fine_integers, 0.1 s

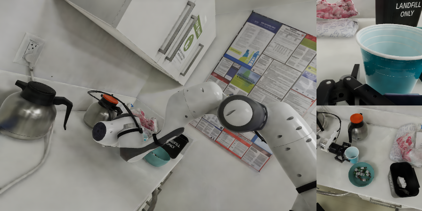R 698 28 64, 36 -90 -23, -93 -37 0, 88. Camera 62 665 425, 70 -70 -14, -54 -65 53
69769,2829,6378,16806,-11388,13335,8780

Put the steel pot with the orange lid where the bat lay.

67856,7449,8375,17523,-10647,13191,8756
